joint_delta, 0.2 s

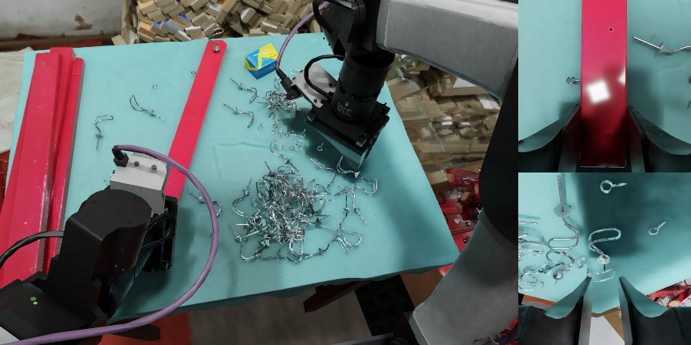R joints 3 109 78 -63 2 -38, 301 -245 49, -8 -4 -100, 66 -75 -2, 24. L joints -39 69 17 12 -15 -12, 242 78 23, 73 -27 -62, -35 -94 0, 39. Camera 51 -3 549, 43 -14 -89, -17 -98 7

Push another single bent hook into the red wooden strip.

R499497493482519482501 L500500500500500500496
